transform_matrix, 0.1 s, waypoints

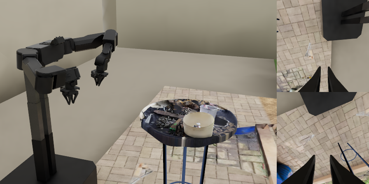R 363 -165 87, -1 0 -100, 37 93 0, 27. L 402 138 110, -17 -6 -98, -98 6 17, 13. Base. Camera 1299 -1694 790, -29 89 -34, 95 31 0
right matrix: -0.929 0.370 -0.010 0.363 0.370 0.929 0.000 -0.165 0.009 -0.004 -1.000 0.087; gripper: 0.027
left matrix: -0.044 -0.984 -0.171 0.402 -0.997 0.056 -0.062 0.138 0.070 0.168 -0.983 0.110; gripper: 0.013
base: 0.000 0.000 0.000

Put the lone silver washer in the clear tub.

right matrix: -0.928 0.372 -0.013 0.364 0.372 0.928 0.000 -0.166 0.012 -0.005 -1.000 0.087; gripper: 0.028
left matrix: -0.049 -0.985 -0.167 0.402 -0.997 0.059 -0.056 0.138 0.065 0.163 -0.984 0.110; gripper: 0.012
base: 0.005 0.000 0.000
